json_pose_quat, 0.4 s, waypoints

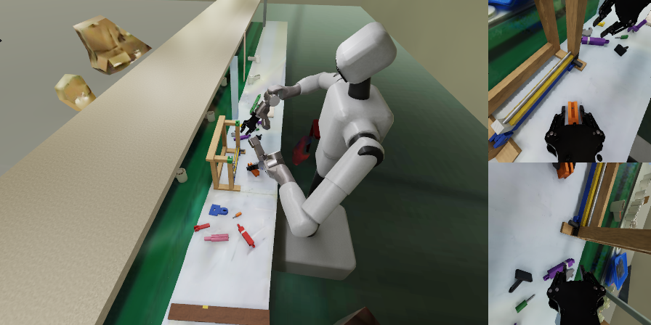R 460 -270 79, 55 28 -79, 73 29 62, 32. L 387 -42 23, 45 -53 -72, -76 -65 0, 35. Camera 303 798 906, 10 -70 -71, -99 -15 0
{"right": {"position": [0.460, -0.270, 0.079], "rotation": [0.160, 0.521, 0.788, 0.285], "gripper": 0.032}, "left": {"position": [0.387, -0.042, 0.023], "rotation": [0.159, 0.841, -0.388, 0.341], "gripper": 0.035}}

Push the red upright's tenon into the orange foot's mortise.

{"right": {"rotation": [0.159, 0.522, 0.788, 0.284], "gripper": 0.033}, "left": {"position": [0.366, -0.008, 0.057], "rotation": [0.173, 0.838, -0.381, 0.350]}}
